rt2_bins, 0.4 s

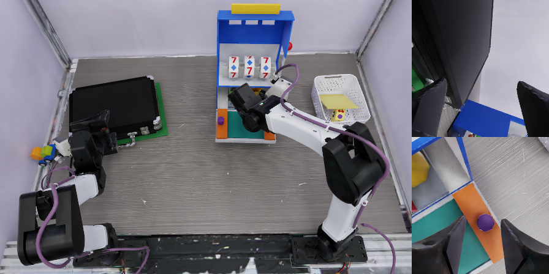R 378 -173 120, 64 -48 -61, -59 -81 1, 42. L 365 333 122, 91 18 -37, 36 7 93, 84. Camera -168 15 970, 49 1 -87, -1 -100 -2

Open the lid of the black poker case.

0 128 128 129 128 128 128 135 128 128 128 128 128 128 9
